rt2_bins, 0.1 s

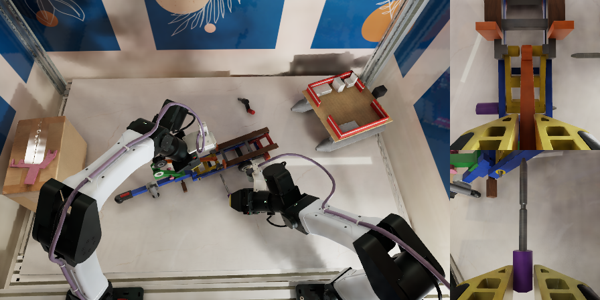R 256 -43 62, 25 75 -61, 26 -66 -71, 14. L 365 66 110, 16 -41 -90, -93 -37 1, 10. Camera -37 -10 905, 48 -1 -88, -2 -100 0

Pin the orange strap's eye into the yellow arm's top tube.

0 128 128 128 128 128 128 255 128 128 128 128 128 128 255
